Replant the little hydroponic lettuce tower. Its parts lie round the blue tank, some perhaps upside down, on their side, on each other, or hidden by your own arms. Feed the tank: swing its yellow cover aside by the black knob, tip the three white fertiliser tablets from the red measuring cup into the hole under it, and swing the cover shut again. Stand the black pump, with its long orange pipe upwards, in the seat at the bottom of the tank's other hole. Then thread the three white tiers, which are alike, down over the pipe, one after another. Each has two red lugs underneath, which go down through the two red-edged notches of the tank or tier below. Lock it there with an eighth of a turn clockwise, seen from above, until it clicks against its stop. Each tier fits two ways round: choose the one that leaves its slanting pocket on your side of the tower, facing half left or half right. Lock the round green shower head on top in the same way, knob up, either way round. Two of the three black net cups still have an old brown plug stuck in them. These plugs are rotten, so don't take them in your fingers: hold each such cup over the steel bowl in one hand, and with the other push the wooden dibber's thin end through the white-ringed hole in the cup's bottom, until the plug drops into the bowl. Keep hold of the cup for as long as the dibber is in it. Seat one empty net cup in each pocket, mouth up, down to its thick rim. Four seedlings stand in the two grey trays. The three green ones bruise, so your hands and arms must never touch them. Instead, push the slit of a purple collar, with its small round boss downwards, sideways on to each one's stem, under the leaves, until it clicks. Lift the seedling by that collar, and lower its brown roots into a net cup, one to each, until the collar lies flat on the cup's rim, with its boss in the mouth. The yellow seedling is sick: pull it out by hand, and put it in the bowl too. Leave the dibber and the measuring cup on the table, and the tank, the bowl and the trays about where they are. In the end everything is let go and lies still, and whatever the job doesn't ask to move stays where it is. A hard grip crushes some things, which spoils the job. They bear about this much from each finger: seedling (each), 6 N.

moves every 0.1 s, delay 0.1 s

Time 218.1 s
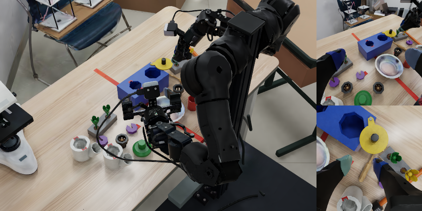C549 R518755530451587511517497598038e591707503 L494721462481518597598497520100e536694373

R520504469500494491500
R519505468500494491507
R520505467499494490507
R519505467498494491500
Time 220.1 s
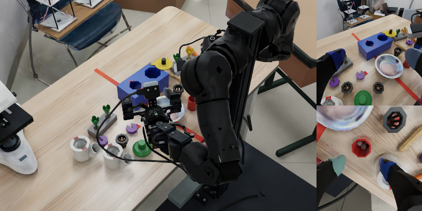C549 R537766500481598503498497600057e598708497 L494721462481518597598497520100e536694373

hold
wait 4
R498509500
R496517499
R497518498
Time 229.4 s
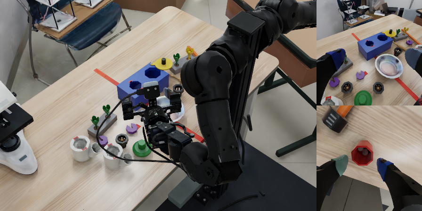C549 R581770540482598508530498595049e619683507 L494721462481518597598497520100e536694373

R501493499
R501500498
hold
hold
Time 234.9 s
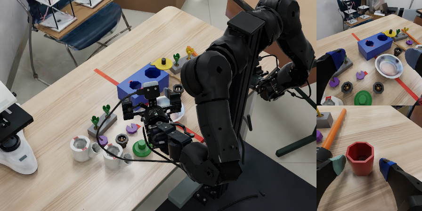C549 R577779543459532585590498544057e610708475 L494721462481518597598497520100e536694373

R499502502500499499460
R499501500500499499460
R500501500500500500460
R501500500500500500463
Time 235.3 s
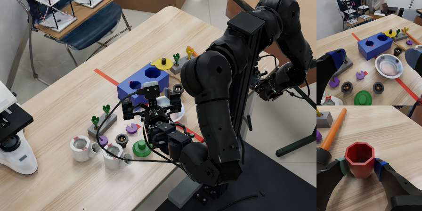C549 R577780544458532585590498544038e609708476 L494721462481518597598497520100e536694373

R500500500500500500463
R500500500500500500463
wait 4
R501489501
R502478502500501500490
R493467501502497499490
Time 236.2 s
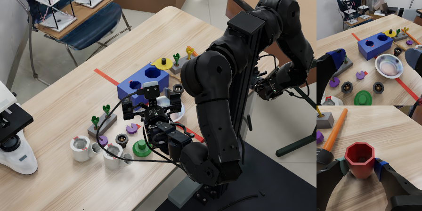C549 R576778544459533585590499544038e610707476 L494721462481518597598497520100e536694373

R482462500503492498490
R469471498503487498490
R464481497502486498490
R467490497501487498490
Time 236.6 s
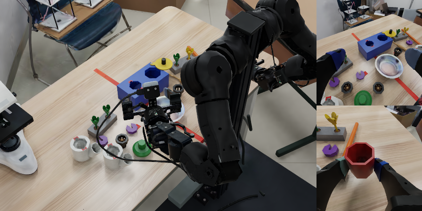C549 R569767543450532581584495554038e618702475 L494721462481518597598497520100e536694373

R465489498502487499490
R463489498503486498490
R467489498503487499490
R468489499502487498490
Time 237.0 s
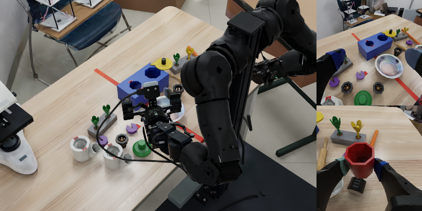C549 R555763542437533571572491568038e618701480 L494721462481518597598497520100e536694373

R466490498502486497490
R467488498502487499490
R467489497502487499490
R465489497502486498490
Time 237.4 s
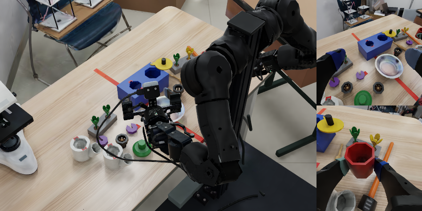C549 R543760541427534559559487580038e616702485 L494721462481518597598497520100e536694373

R468489498502487498490
R468489498503487498490
R465489497503486498490
R468489498502488499490
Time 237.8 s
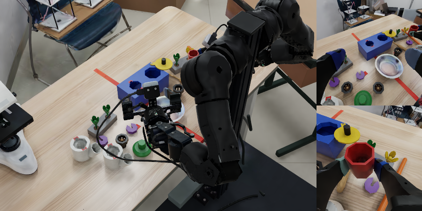C549 R530757539419536546542483589038e613702491 L494721462481518597598497520100e536694373

R468489500502488498490
R466491498502486496490
R471490500503488498490
R472491500503488498490
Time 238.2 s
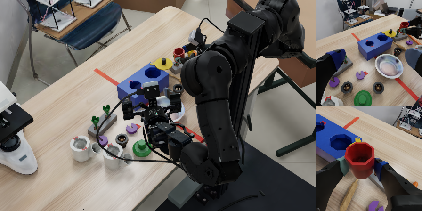C549 R516753537413537531525481595038e606704498 L494721462481518597598497520100e536694373

R470493498502488497490
R469490499502489498490
R481494500501493500490
R486497501503494498490
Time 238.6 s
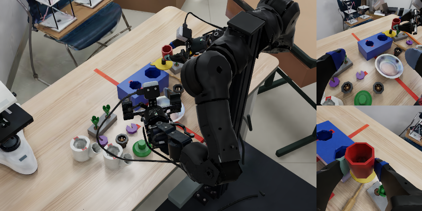C549 R505750537410540518509477597038e599704503 L494721462481518597598497520100e536694373

R486498500504494496490
R482494499504494497490
R485495500504495498490
R490498500503496498490
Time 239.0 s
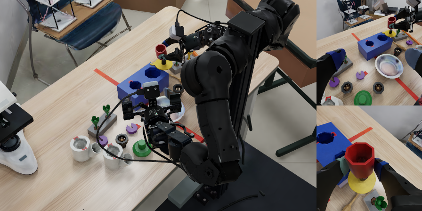C549 R500749536411543513500472596038e595704506 L494721462481518597598497520100e536694373

R494500501508497495490
R495501503515498493490
R496500502517499492490
R498500502517500492490
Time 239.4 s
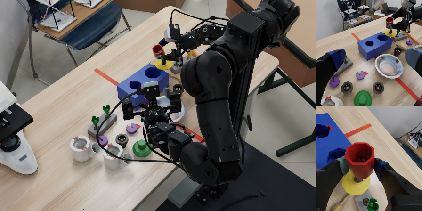C549 R498750538414549517494459591038e593704507 L494721462481518597598497520100e536694373

R498500500517499492490
R498501499516499493490
R498501500516499493490
R499502501517500492490
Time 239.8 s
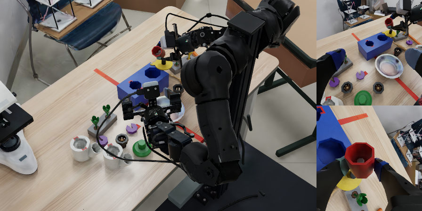C549 R499751539421554529487439579038e592704507 L494721462481518597598497520100e536694373

R498500500510500496490e496504496
R497498497
R499498500
hold
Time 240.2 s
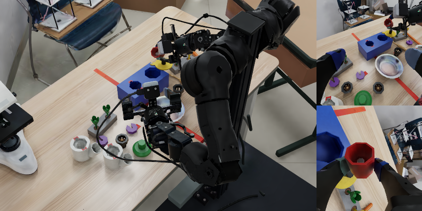C549 R499751540424554535484431571038e590705506 L494721462481518597598497520100e536694373

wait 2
R500500499507500496490
R500501499514500493490
R498501496516499492490
R497501496516499492490
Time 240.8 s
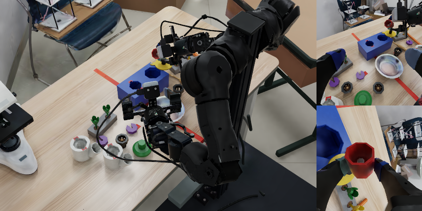C549 R500751540428555542478424562038e589706506 L494721462481518597598497520100e536694373

R497500499516500492490
R498502499516500492490
R499503499517500491490
R500504499517501491490
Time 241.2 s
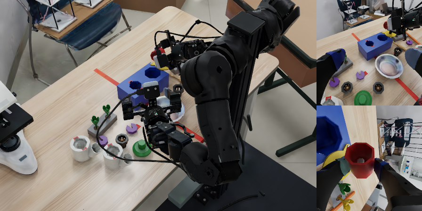C549 R499751540434552554468415542038e586707505 L494721462481518597598497520100e536694373

R498503498516500491490
R499503499517500491490
R499501499517500491490
R499500498517500491490
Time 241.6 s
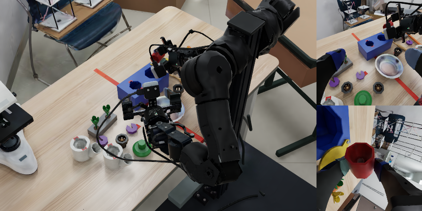C549 R499751540440545566457412522038e581709503 L494721462481518597598497520100e536694373

R498497499517500491490
R498496498517500491490
R498496498517500491490
R498497498517500491490
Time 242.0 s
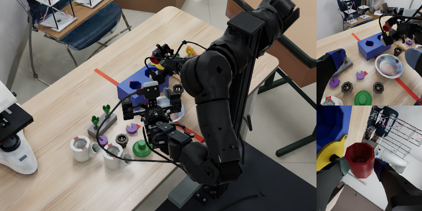C549 R499749539445536576446416501038e576710501 L494721462481518597598497520100e536694373

R498497498518500491490
R498496498518500491490
R498497498517500490490
R498497498517501491490
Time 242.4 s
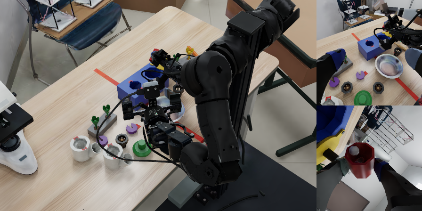C549 R498746537449523583436425482038e571710498 L494721462481518597598497520100e536694373

R499498499511501495490
R499499501504500498490
R500498503
R500498502e501501497
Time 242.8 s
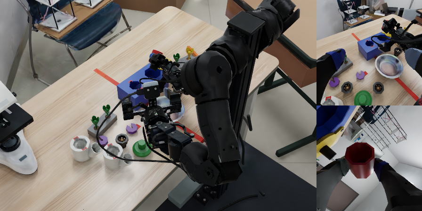C549 R497746536450517585432432474038e568711495 L494721462481518597598497520100e536694373

Re501502497
R502501502
hold
hold
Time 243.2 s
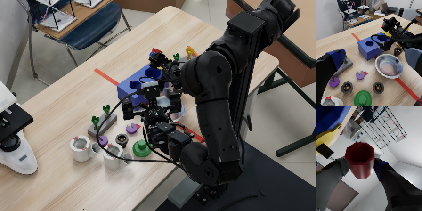C549 R497745537451516586432432473038e568711495 L494721462481518597598497520100e536694373

hold
R501500502493500504490
R503502503485500507490
R503499504482501510490
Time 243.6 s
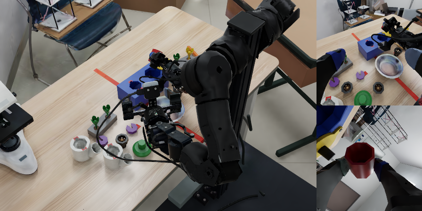C549 R497746537450520584433429477038e570711496 L494721462481518597598497520100e536694373

R502496504482501511490
R501496503482500511490
R502496504482500510490
R505495504483501511490
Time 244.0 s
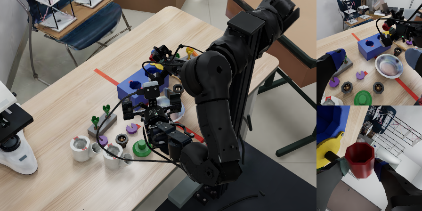C549 R498747538447535577444417498038e576710499 L494721462481518597598497520100e536694373

R507494504484502513490
R514495503486504514490
R521495503488506515490
R526495503489507515490
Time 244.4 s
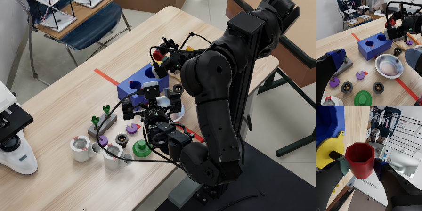C549 R503746540443541571460410519038e584709501 L494721462481518597598497520100e536694373

R529495503490508515490
R529496503490508516490
R529498502490508516490
R530499503491509515490
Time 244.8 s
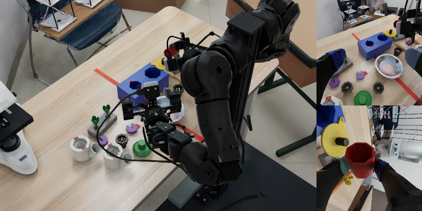C549 R514746541442539572483408536038e595708500 L494721462481518597598497520100e536694373

R530500503491509515490
R530503503491508515490
R530504503491508515490e524494485
R530506503491509515490e522495482
